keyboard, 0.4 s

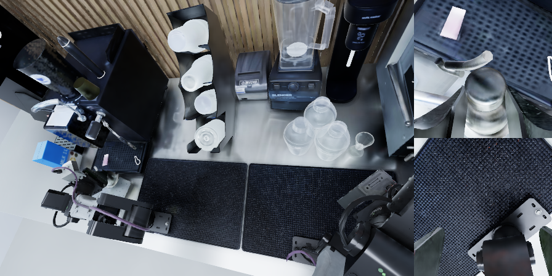R 183 574 55, 41 83 37, 57 8 -82, 87. L -683 687 255, -27 41 87, 94 -7 33, 35. Camera 810, -28 85 44, 95 32 0

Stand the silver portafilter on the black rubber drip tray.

L> d12 i8 e12 x18
